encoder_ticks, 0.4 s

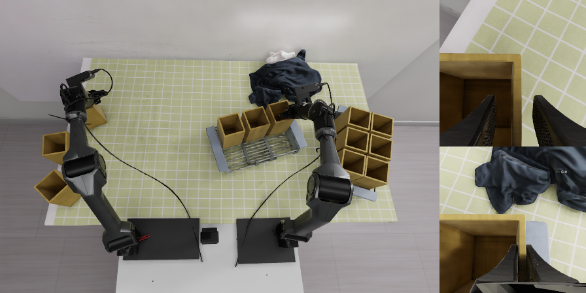R joints -11 103 -82 19 43 -36, 460 -336 150, 53 12 -84, 25 -97 1, 6. L joints 19 127 -114 3 52 -12, 532 469 123, 44 22 -87, 44 -90 0, 29. Camera 3 0 982, 35 -5 -94, -4 -100 4
1926,3216,1116,2268,2541,1641,6,2262,3492,755,2083,2638,1912,29

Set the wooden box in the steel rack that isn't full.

1929,3227,1112,2278,2545,1628,0,2263,3492,755,2083,2638,1912,30
